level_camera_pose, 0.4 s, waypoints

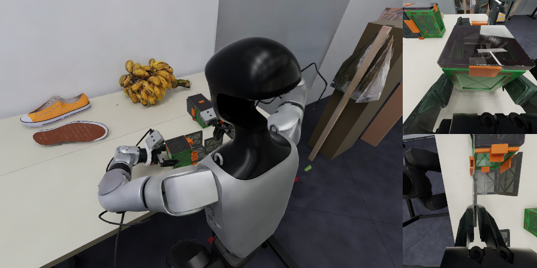R 55 473 519, -32 94 -15, -41 0 91, 6. L -100 528 488, 81 41 42, 46 0 -89, 73. Camera 572, 0 66 75, 100 0 0
R514618380468594485459500591006 L475632372581541542546500411073

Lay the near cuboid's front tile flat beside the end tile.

R521621395459589522460461583000 L475632372581543541546499411060
